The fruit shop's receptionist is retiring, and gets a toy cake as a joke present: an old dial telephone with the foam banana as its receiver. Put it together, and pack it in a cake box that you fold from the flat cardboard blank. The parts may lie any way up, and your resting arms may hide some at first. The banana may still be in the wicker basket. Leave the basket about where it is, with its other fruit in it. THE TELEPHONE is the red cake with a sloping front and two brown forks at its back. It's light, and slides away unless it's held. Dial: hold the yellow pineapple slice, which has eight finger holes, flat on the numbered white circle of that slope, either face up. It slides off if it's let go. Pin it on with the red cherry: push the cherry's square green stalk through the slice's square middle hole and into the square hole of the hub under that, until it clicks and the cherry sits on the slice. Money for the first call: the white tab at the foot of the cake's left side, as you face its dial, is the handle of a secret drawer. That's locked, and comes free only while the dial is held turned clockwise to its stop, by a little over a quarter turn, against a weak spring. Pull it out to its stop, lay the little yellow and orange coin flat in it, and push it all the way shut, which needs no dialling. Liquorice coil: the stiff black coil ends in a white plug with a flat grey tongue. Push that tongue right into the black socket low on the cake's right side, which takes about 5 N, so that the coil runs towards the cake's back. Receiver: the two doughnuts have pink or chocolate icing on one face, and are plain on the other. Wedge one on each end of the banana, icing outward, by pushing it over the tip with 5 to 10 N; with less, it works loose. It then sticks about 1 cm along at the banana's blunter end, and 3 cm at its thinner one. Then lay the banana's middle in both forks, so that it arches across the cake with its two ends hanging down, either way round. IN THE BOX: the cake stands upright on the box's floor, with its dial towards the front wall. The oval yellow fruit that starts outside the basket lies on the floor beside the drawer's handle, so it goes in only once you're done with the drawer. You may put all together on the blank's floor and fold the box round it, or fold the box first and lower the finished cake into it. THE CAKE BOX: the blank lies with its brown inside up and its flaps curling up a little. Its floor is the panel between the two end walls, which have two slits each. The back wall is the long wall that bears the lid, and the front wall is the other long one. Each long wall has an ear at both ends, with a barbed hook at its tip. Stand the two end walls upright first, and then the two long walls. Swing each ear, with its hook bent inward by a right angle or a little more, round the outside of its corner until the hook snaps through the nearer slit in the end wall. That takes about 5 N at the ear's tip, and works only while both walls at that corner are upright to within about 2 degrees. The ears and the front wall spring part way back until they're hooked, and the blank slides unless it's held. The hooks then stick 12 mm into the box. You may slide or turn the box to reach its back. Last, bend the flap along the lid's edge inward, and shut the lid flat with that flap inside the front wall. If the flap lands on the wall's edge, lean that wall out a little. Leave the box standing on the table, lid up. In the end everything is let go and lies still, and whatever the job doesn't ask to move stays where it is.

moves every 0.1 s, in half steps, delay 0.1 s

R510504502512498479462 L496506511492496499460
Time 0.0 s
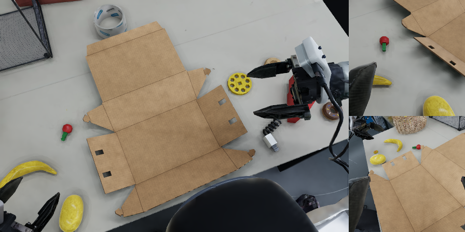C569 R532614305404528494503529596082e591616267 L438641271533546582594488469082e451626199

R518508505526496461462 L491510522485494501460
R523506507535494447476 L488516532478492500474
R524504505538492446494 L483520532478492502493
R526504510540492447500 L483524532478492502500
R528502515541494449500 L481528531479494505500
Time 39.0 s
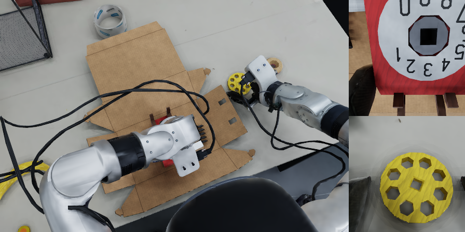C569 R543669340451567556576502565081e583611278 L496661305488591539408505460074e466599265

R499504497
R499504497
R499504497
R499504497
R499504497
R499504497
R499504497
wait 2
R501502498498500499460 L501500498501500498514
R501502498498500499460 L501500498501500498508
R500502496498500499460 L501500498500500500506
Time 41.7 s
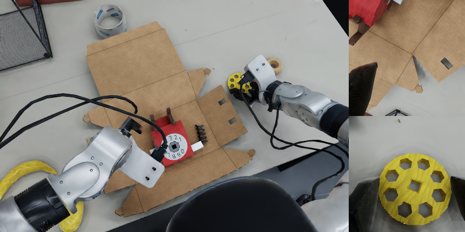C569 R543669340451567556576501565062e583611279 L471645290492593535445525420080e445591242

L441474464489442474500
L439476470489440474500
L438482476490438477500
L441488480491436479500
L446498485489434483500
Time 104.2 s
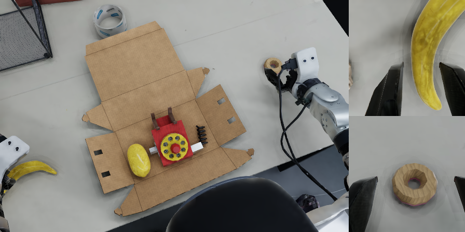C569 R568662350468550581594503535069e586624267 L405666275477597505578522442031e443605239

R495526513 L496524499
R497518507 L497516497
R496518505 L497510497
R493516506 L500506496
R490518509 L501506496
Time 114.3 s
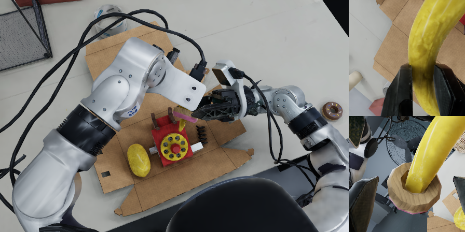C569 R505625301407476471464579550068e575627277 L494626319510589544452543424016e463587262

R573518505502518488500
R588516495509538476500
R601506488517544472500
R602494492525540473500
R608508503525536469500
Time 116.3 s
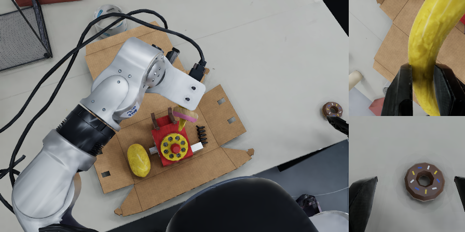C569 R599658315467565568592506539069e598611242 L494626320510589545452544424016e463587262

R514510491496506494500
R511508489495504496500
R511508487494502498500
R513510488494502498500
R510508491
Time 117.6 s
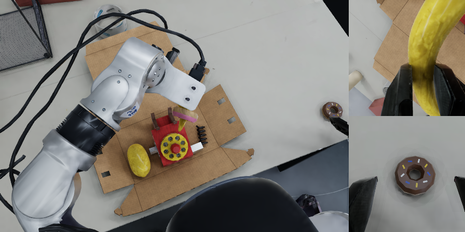C569 R602659315473567569594502535069e598611241 L494626320510589545452544424016e463587262

R498530516
R499528513
R498524512
R495520513
R495514509
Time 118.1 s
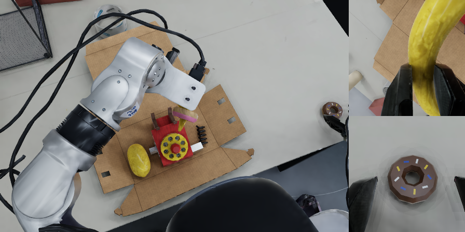C569 R602665318473567569594502534069e597615245 L494626320510589545452544424016e463587262

R495512507
R495512509
R496512511
R496514511
R495512509
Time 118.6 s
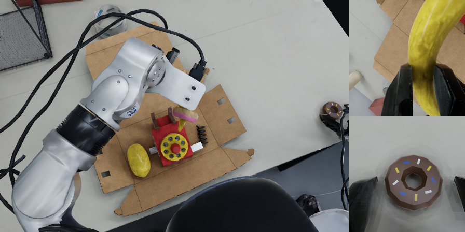C569 R601668320473567569594502534069e596617247 L494626320510589545452544424016e463587262

R496506505
R496504500
R496504499
R496504499
R496504499
R496504499
R496504499
R498504499
R499504497
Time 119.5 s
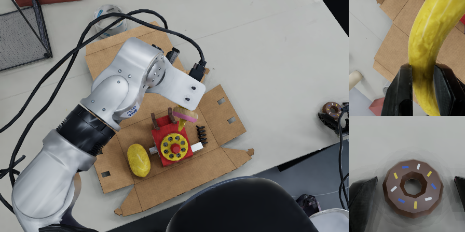C569 R601668321473567570594502535069e596618248 L494626320510589545452544424016e463587262

R499504497
R501504496
R499502497
R501504498
R501502498
R501502498500500500460
R501502498500500500460
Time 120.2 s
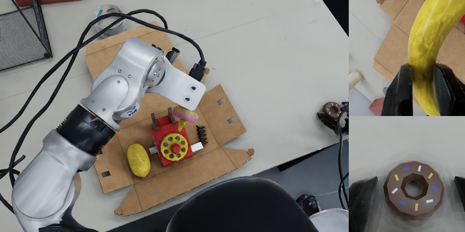C569 R600668321473566570594501535062e596618248 L494626320510589545452544424016e463587262

R500500500500500500460
R501500498500500500460
R501502498500500500460
R500500500500500500460
hold
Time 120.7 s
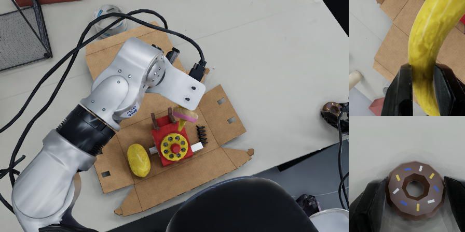C569 R600668321473566570593501535049e596618247 L494626320510589545452544424016e464587262

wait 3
R498480499 L516492498490490481490
R498458499 L534486494479480464490
R487446489517494496490 L543480495469470447490
R473434492540488490490 L541476494466466444490
R442420495561480487490 L536476495464466443490
R424416490564476484490 L535474492464468443490
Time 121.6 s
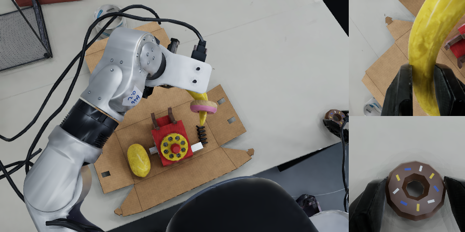C569 R598665315472564571593498538049e597616240 L501624318529590532479539410016e466589264

R410414489563474486490 L531476491462470443490
R404414489563474488490 L528476489461472444490
R399420489561472491490 L520480486460474444490
R395430483559472493490 L515482482460476444490
R395436483557470492490 L507486481460478442490
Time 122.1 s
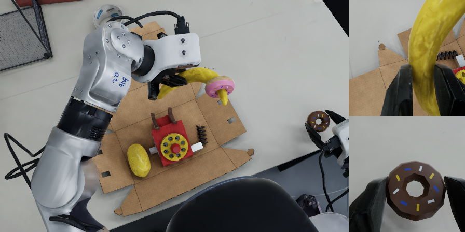C569 R580652310463536586584474547049e592619227 L507621315559579518512513402016e466593264

R391436484556470494490 L501488481463480441490
R391438484556468494490 L492492482463482441490
R390442479553468495490 L486496480465484440490
R389444477552466494490 L484500481468486438490
R390446475552466494490 L482502485471486437490
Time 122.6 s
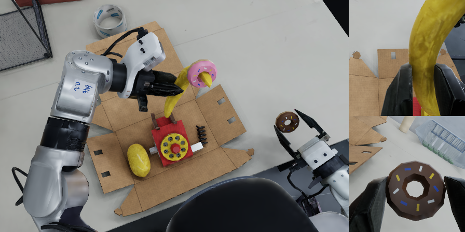C569 R558643306446508584571451550049e586627224 L505623310585551511528475407016e460603261

R388448474552466494490 L487502491473484436490
R389452470549464495490 L484504496473480436490
R388452468547464495490 L490504503474476439490
R390452464545464494490 L497502507474472441490
R391454460543464489490 L509498510473470442490
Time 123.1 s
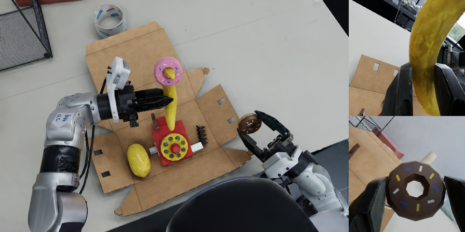C569 R534635302428488568555431546049e581636229 L502628309597513521524442423016e456617255

R393458455542462486490 L520492510470472444490
R403464452538464485490 L521484508470472445490
R411468453534468483490e477522527 L519482507467472447490
R430474460531472480490e484514530 L515478501480482462490
R444476468533472476490 L509474499495494481490
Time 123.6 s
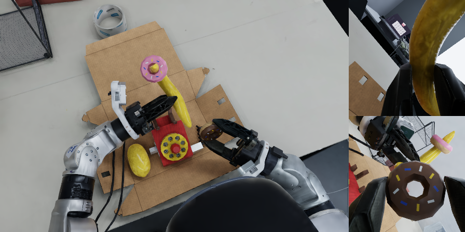C569 R514630295412486546534413537049e576641236 L506630312588486546514416447016e457631247

R467482474523480485490 L505478498503502493490
R482482480514488497490 L508484497504504495490
R489482483507492505490 L507486494504504495490
R491482484506492507490 L508486495
R491480484506492507490 L507488494
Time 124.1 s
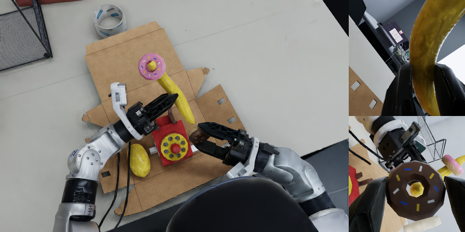C569 R509630293408492538521407531049e576642240 L506628312586482548511415449016e458632245

R493480484506492507490 L505494498
R494482487504494506490 L503496497
R497486492502496505490
R500492496
R499496497
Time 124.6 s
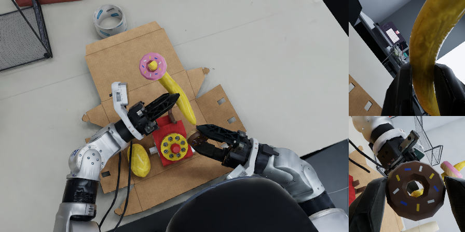C569 R508628291407489535522407529049e576642240 L507627311586481547509415447016e458633245

hold
hold
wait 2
R502494507494502498490
R503488514491502495490
R502490511493500495490
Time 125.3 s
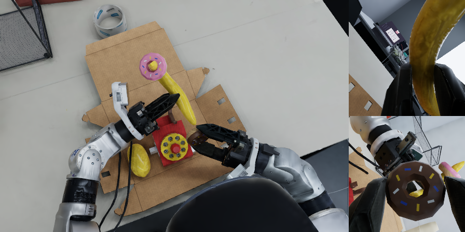C569 R508627292407489535522407531049e576642240 L507627311586481546509415447016e458632245

R502496507
hold
hold
hold
R498504510
R495506519
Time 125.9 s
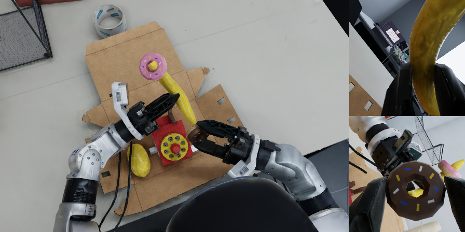C569 R508626293407491535521408532049e577642242 L507627311586481546509415447016e458632245

R492508527
R490512526
R493514525496502499490 L505498498
R495514524 L508498495500504500490
R497514525497506497490 L514496491499506497490
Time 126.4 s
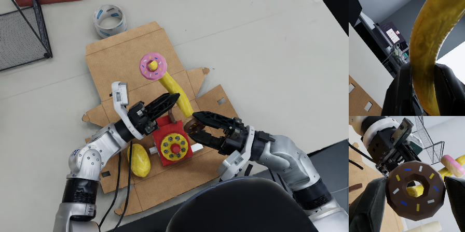C569 R506627298407491535521408533049e575643246 L507626311586481546510416447016e458633245

R497512525499506497490 L515500489499508497490e511510500
R497510525499506497490 L518498488499510497490
R499512525499506497490 L517498485499510497490
R500514522497506497490 L520500482497512497490
R502514522497506497490 L522500481498514495490
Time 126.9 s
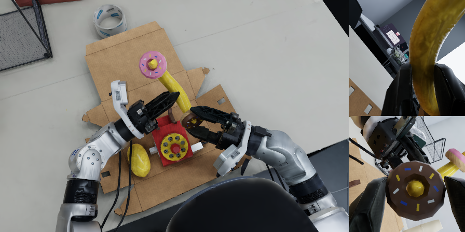C569 R505628300407491535521408532049e574643249 L507626312586480548511416446016e459633245

R503510520497506497490 L523498479500514496490
R504510519497508497490 L523498479500514496490
R501506513496506499490 L519498484500512496490
R501504509 L514500486499510497490
R500502504498502499490 L510502491499508497490
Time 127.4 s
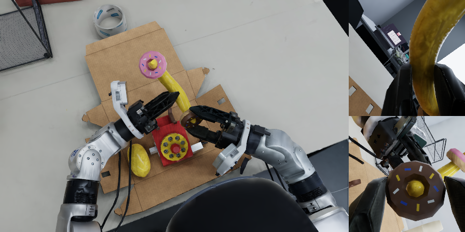C569 R505628301407491535521408532049e574643249 L506626312586481548511416446016e459633245

R500502504 L510502491497508497490
R501502503 L507504494496504499490
R501498498500500500490 L503504497497502501490
R499498497 L503504499
L503504499
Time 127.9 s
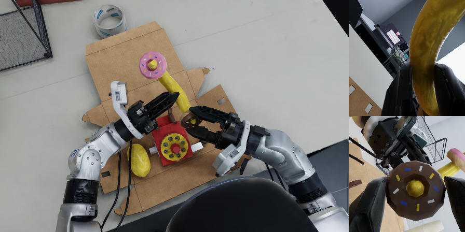C569 R505628300407492535521408533049e574643249 L506626312586481547510416447016e459633245

L503504499
L503504497
L505504498
L505504498
L505504498
L505504498
L503504499
L503504499
hold
R517502496500500500514
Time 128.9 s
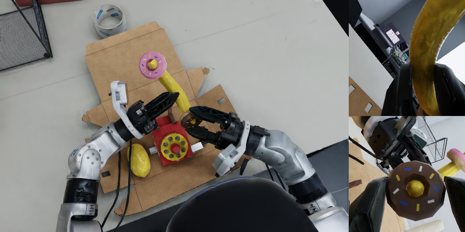C569 R505628300407492535521408533049e574643249 L506626312586480547510416447016e459633246

R534506490498500499513
R553506484500500500511
R560506478 L494496504
R546500486504494495500 L494496504
R532496495507490488500 L495496502
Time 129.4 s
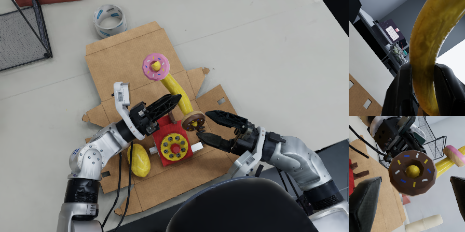C569 R513630297407493535519408533061e579640245 L507627311587482545509415448016e459633246

R522490500509486482500 L497498501
R520488503508486479500
R519484505508486479500 L506494496522504510490
R519482507507486481500 L516490491543510523490
R516480508507486481500 L524490488555514536490
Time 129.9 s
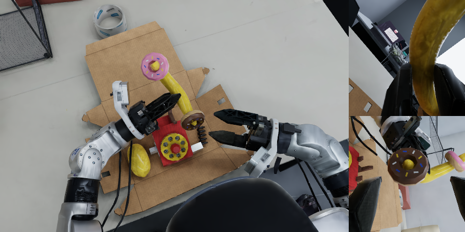C569 R517627297403504524503404527061e586633251 L508626311588480543511420441016e459633246

R516480508507486481500 L527492487558514539490
R513480509509486482500 L527494485558514539490
R513482509509486482500 L525494484558514539490
R512484509509488482500 L522496483558514539490
R510486508507488481500 L520496482560512540490
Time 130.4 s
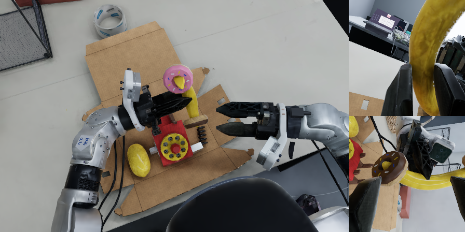C569 R518623297402517512486403519061e590625259 L512624308596490526519457412016e459628251

R508486507507486481500 L515500484560510540490
R507488509507486481500 L513498483562512539490
R505492508507488481500 L511500483562512539490
R503494508507488481500 L508502484562512539490
R502494507508488479500 L505506487562512539490
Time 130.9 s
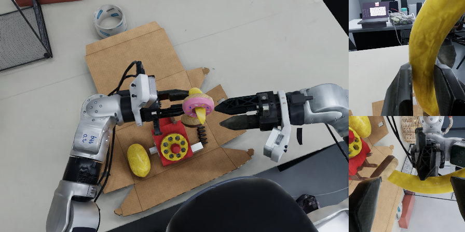C569 R518621297405530502470405510061e590618267 L514623305598507516516505401016e459624254

R501496509508488479500 L502506488563512537490
R499500508508490479500 L499508491561512536490
R498502510508490479500 L497510492561512536490
R496504509507490477500 L495512496560514538490
R496504511507492477500 L493516497560514538490
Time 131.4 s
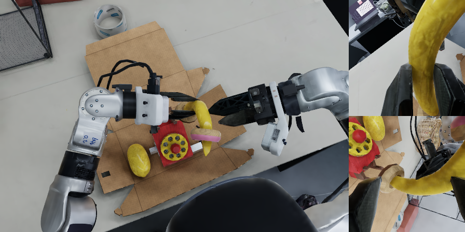C569 R516621296411545493455411498061e588612273 L514624303596526513498551414016e458621255

R494506510507494477500 L493520502560516538490
R494508510507494477500 L493520502558518537490
R494508510506496479500 L491520507558518539490
R494510510505496481500 L490522509557518541490
R498506512502500488500 L489524511554518544490
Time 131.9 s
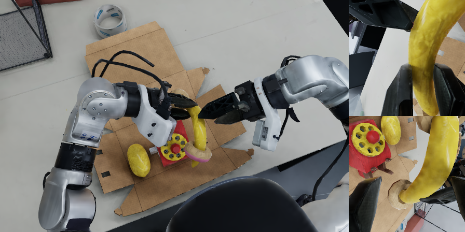C569 R514624296421560488441420488061e584609279 L512627304587546517469579446016e459617258

R502500511502502494500 L491524513552516544490
R506496513 L491522513551516545490
R504492512 L493520512550514547490
R504490512 L497510507535510533490
R504490512 L497504507516502515490
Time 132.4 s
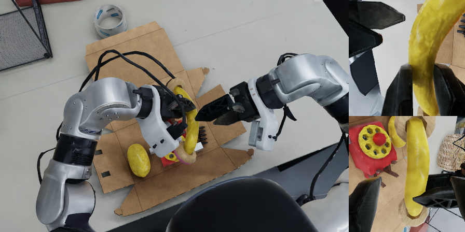C569 R513625295424564487438423487061e582609280 L510631306572564527438577483016e459613260

R503490510 L498498506
R502492507 L498496506
R500496504 L500496506
L500496506
L498496506
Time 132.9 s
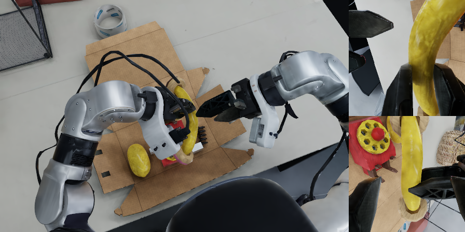C569 R514624297423563489438422488061e582608280 L510631306570566529435575488016e459613260

L499496504
hold
hold
hold
hold
R489512496501504498471
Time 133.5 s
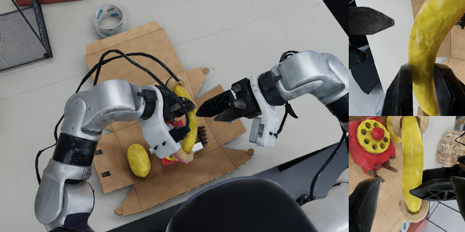C569 R514624297423563489438422488061e582609280 L510631307570566529435575487016e459612260

R477520493501506496471
R476520491501506496483
R479518494
R481520493501502498500
R483520494
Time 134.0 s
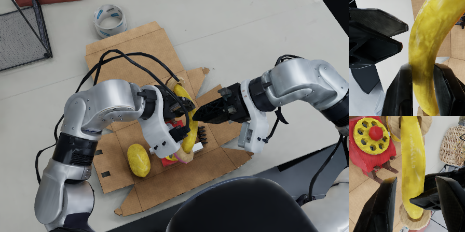C569 R510627297424564493436424489033e582610280 L510631307570565529435575487016e459612260

R487516495
R489514496
R487514495
R485514494
R487514495
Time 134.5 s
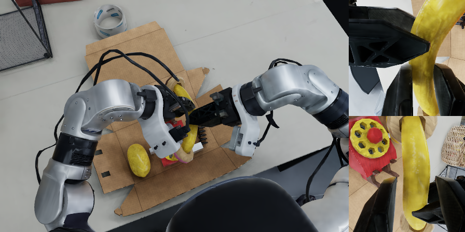C569 R507630296424565493436424489033e580612281 L510631307569566530435575487016e459612260

R491508496
R494504498
R496502499
hold
hold
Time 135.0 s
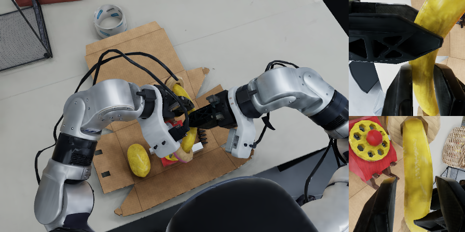C569 R506631295424565493436424489033e580613281 L510631307569566530435575486016e459612260

hold
hold
hold
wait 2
R500500500500502500467
R500500500500502500467
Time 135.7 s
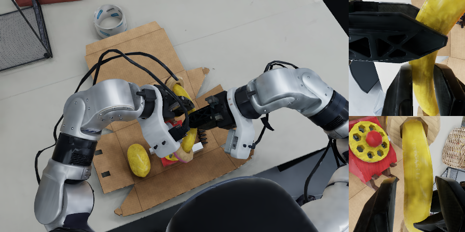C569 R506631295424565493436424489026e579613281 L510631307569566530435575486016e459612260

R502500501501500498481
R502500501501500498485
R502500501501500498485
R502502501500500500485
hold
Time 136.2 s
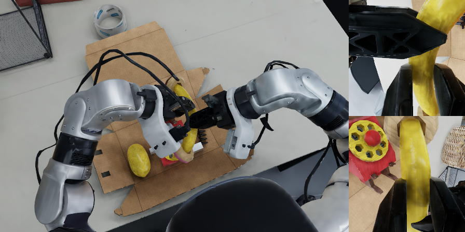C569 R505631295424565493436424489016e579613281 L510631307570565530435575487016e459612260

hold
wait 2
L500502500500500500517
L499502502500500500517
L499502502500500500512
hold
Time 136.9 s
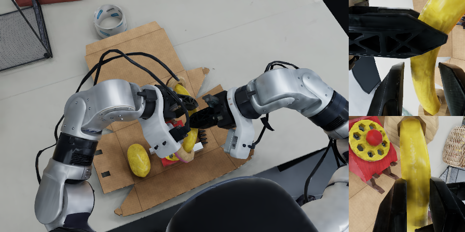C569 R506631296424565493436424489016e579614281 L510630307570565529435575487030e459612260

hold
hold
hold
L482486495
L468470490
L459456484
